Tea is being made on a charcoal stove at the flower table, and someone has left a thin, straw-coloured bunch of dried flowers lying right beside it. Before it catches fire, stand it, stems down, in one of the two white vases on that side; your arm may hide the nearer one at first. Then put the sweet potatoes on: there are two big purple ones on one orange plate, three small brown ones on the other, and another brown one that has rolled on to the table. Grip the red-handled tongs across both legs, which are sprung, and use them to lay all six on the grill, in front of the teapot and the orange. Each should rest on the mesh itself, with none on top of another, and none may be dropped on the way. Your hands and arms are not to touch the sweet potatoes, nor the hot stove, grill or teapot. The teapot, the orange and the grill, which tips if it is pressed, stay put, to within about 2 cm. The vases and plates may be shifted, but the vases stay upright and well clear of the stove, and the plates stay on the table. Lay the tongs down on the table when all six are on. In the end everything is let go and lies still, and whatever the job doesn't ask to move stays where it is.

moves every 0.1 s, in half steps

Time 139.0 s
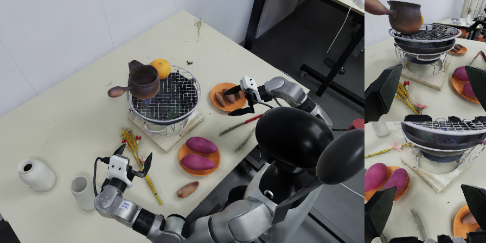C557 R540690391410543492493502600082e612681368 L469680343533507594594499467082e495682283

L498500502e500500500
L497496508498496498500e498496500
L494492519498494496500e496492500
L493486529495490494500e494488501
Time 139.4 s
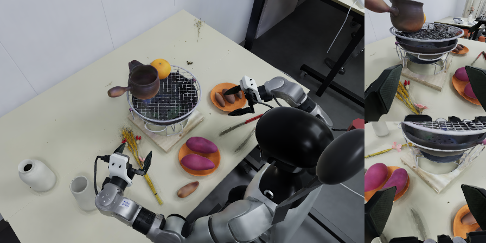C557 R540690391410543492493502600082e612681368 L469680345531508595595498469082e495682283

L489486535493486493500e492484499
L490490541489484489500e492482499
L490498543485482487500e490478499
L492510545481480486500e492476499
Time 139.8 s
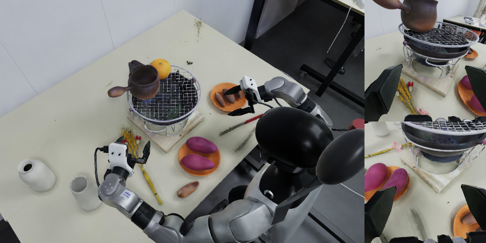C557 R540690391410543492493502600082e612681368 L466680353521514597598490481082e494678283

L494526541472476484500e492476497
L495540535466474485500e492474497
L498558524460474484500e492474497
L499570510457474486500e494474497
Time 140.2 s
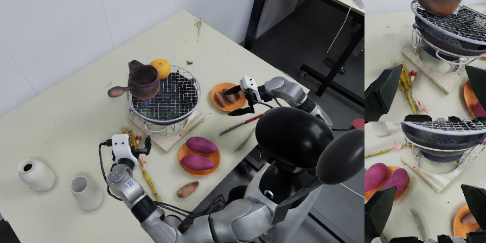C557 R540690391410543492493502600082e612681368 L465688358507534594598480500082e492674283

L499580494453474486500e493476495
L502586478449474489500e495476494
L505588463447476491500e495478494
L506584451447478495500e497480492
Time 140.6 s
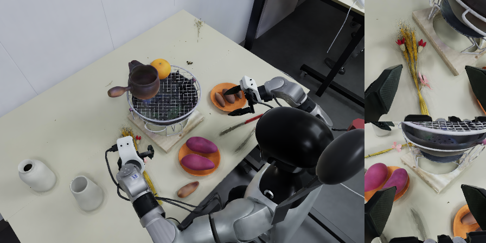C557 R540690391410543492493502600082e612681368 L465702355497559581596478519082e491670282

L507578445449480497500e497482494
L507566443456482498500e497484494
L503550447464486499500e499486494
L502536458472490499500e500488496
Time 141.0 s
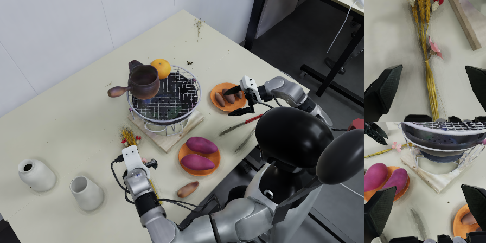C557 R540690391410543492493502600082e612681368 L467716344491581558593485534082e491668280

L499518472482492500500e500492498
L495504486494494501500e500494498
L494494497
L492492501
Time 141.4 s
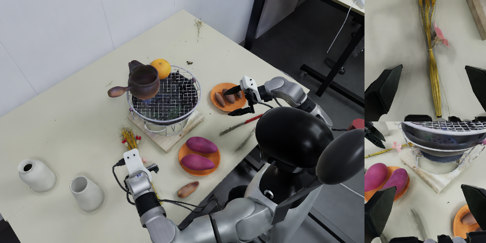C557 R540690391410543492493502600082e612681368 L468719341491584553592487537082e491667280

L492490503
L490490503
L490490503
L492490503
L494492503
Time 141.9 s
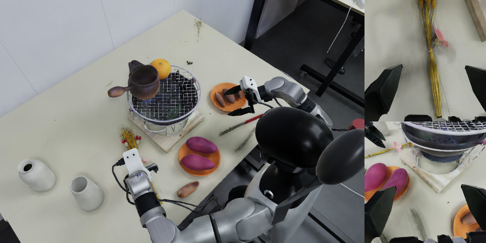C557 R540690391410543492493502600082e612681368 L467718341490584554592487537082e491667280

L496496502
hold
hold
hold
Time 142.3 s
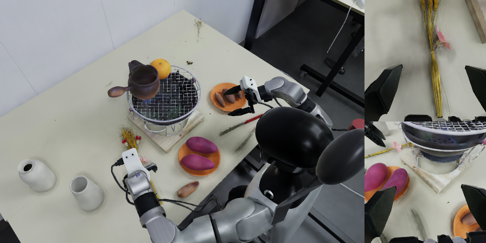C557 R540690391410543492493502600082e612681368 L467718341489583554592487538082e491666280

hold
hold
L505518508486490503460
L507536515474480506460
L512544517476480502463
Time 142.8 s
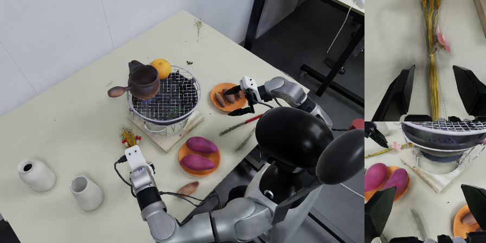C557 R540690391410543492493502600082e612681368 L467720343485586548590492543049e491668284

L503542510482484504482
L496530504490492503493
L498520504
L498512500498500500469
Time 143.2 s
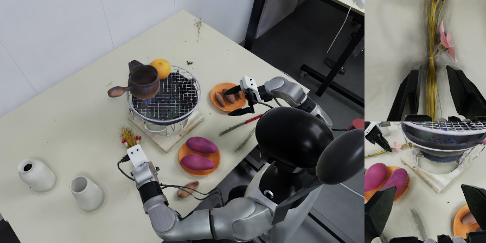C557 R540690391410543492493502600082e612681368 L468726345481589541587496549031e491671289

L498506500498500500469
L500504500498502500484
L502504500
L504504500
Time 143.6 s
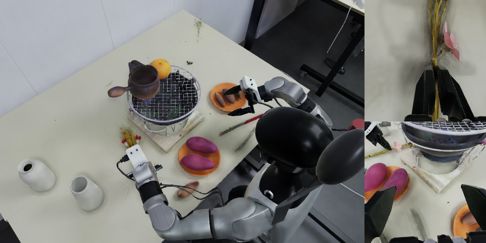C557 R540690391410543492493502600082e612681368 L467726345480589540587497550004e491671289

L504504500
L495472494506502503497
L489438491513500509497
L489444495513500507497
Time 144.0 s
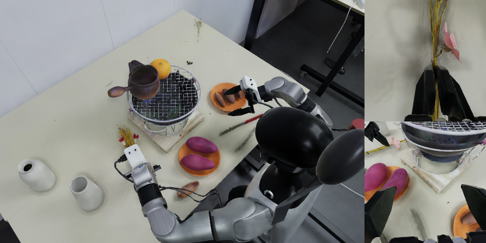C557 R540690391410543492493502600082e612681368 L465721344477587543587499549004e491669286

L500472504508500501497
L504494504
L502494504
L502496502
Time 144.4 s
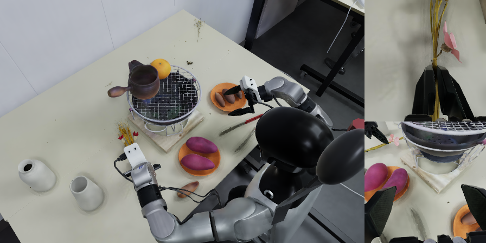C557 R540690391410543492493502600082e612681368 L465719344476586545587498549004e491668285

L502496502
hold
hold
hold
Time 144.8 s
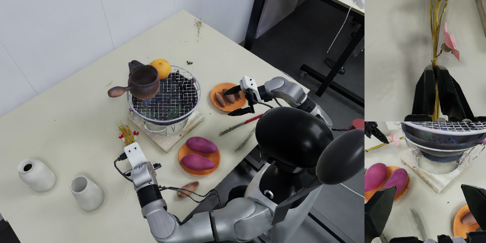C557 R540690391410543492493502600082e612681368 L466718344477586546587497549004e491668284

hold
L485478487505496506497
L470454479511494513497
L457426472520488522497
L454410476527486530497
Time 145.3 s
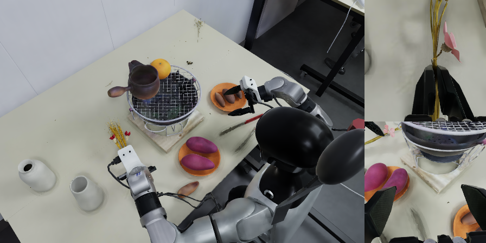C557 R540690391410543492493502600082e612681368 L459710339467580549584502554004e491665278

L456404484531484531497
L461404491533484531497
L463406495533482531497
L463408495533482531497
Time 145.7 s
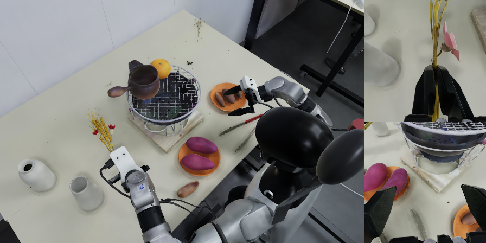C557 R540690391410543492493502600082e612681368 L452695336448563557577506563004e494661269

L463410495535482531497
L463410493535482531497e512502475
L463408493535482533497e510506481
L459404492533480535497
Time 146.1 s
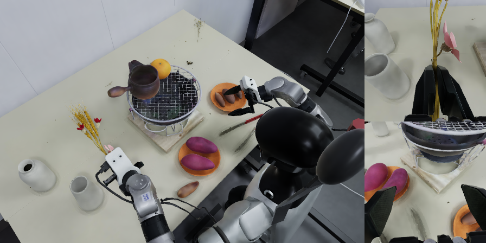C557 R540690391410543492493502600082e612681368 L447682335433542561569505572004e496661264

L457398488534480537497
L456406482531480535497
L454412478529480535497
L452414476530478537497
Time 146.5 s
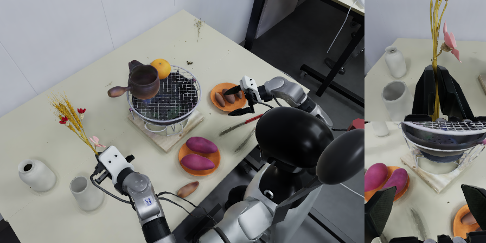C557 R540690391410543492493502600082e612681368 L440667333421516559560503580004e497661264

L445426471530476537497
L443434467528476538497
L442450463521476536497
L447460465517480533497
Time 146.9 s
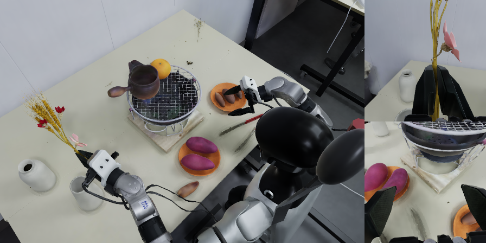C557 R540690391410543492493502600082e612681368 L431658329414493550550500587004e496665266

L455476470511482527497
L474486482506490518497
L479490486503492516497
L481490488503492514497
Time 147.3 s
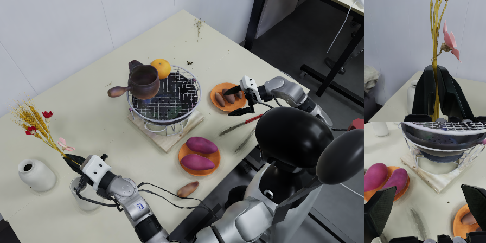C557 R540690391410543492493502600082e612681368 L425655325411480542543500590004e495669268

L479492486503492514497
L483492488501494514497
L485494489501494512497
L485494493501494510497
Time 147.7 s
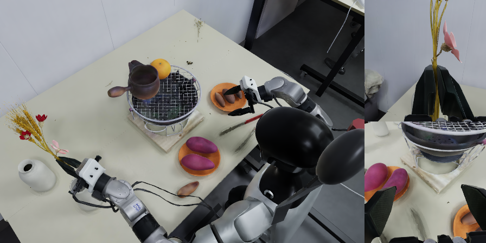C557 R540690391410543492493502600082e612681368 L421653323411473537538499592004e494671271

L487494493501494510497
L488496495501496510497
L494498497499498508497
hold
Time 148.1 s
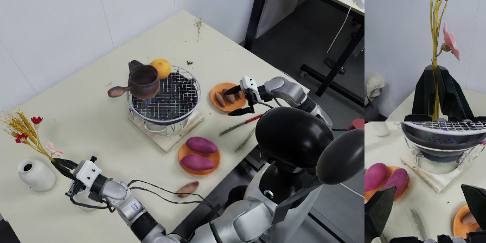C557 R540690391410543492493502600082e612681368 L419652321411469534536499593004e494672273

hold
hold
hold
hold
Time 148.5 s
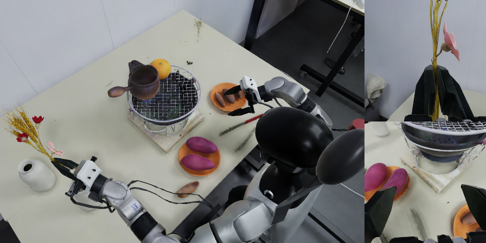C557 R540690391410543492493502600082e612681368 L419652322412468534536500593004e494672273

hold
hold
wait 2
L500512502
L500526502
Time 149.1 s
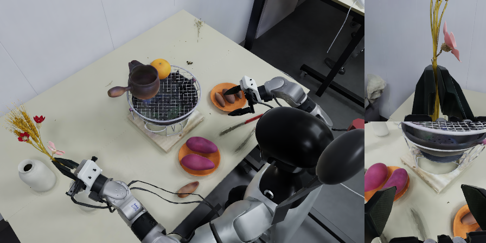C557 R540690391410543492493502600082e612681368 L420653322412468535536500593004e494673273

L502552500
L504574496
L504556498
L505552493
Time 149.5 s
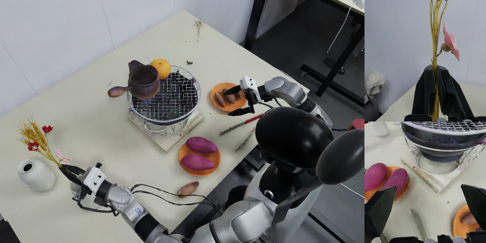C557 R540690391410543492493502600082e612681368 L420664322412468535536500593004e496678274

L508562495
L508562495
L510564495
L509570493
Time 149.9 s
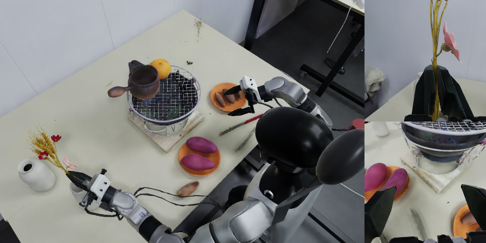C557 R540690391410543492493502600082e612681368 L421673321412468534537500593004e497683276

L508564495
L503546494
L502536496
L502528500
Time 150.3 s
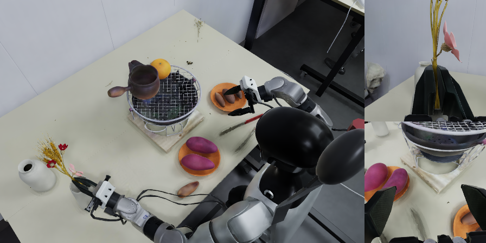C557 R540690391410543492493502600082e612681368 L422683320412468534536500593004e499688280

L500518502
L500508502498500500540
L502504502500500500540
L502502502500500500540
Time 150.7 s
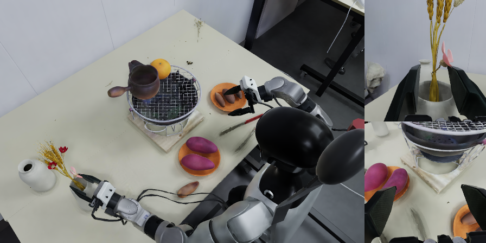C557 R540690391410543492493502600082e612681368 L422685321412468534536500593041e500689282

L502502502498500498528
L502502502498500498515
L502504504498502498505
L500504502
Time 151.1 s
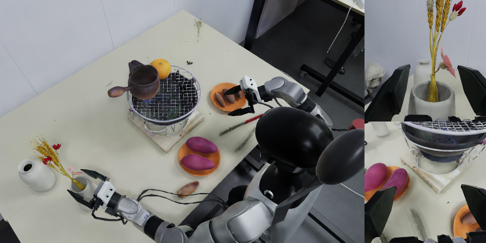C557 R540690391410543492493502600082e612681368 L422685321412468535536501593062e500688281

hold
hold
L514496495
L529492487
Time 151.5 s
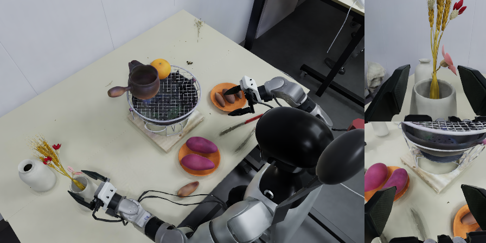C557 R540690391410543492493502600082e612681368 L424685320412469535536501593062e500688279

L553490483
L563482484
L557482489
L548480494
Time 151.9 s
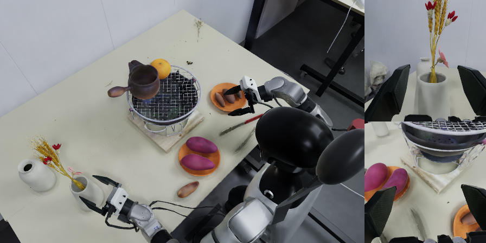C557 R540690391410543492493502600082e612681368 L433684316411470535537501593062e503686267

L539484490
L535486489
L529486489
L523484490
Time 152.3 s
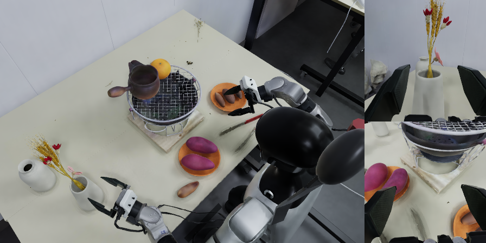C557 R540690391410543492493502600082e612681368 L439683314411470536537501593062e505684262

L517486490
L515488491
L515488491
L515488491
